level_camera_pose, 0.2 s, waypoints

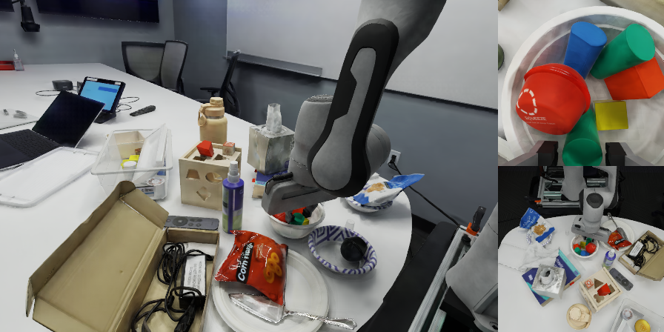R 143 389 536, -2 100 6, 90 -1 43, 36. Camera 459, 3 44 90, 100 -6 0
R536597384498600506590499543036

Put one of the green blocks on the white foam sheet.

R536601384499600506590498544037
